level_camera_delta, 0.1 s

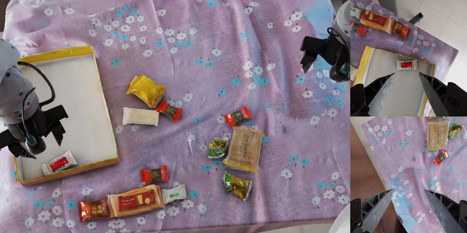R 315 668 370, 0 100 0, -95 0 32, 66. L -275 721 225, 4 98 -18, -85 -6 -52, 52. Camera 825, 0 93 38, 100 0 0

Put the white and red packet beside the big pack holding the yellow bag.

R500500500500500500499 L500500500500500500503
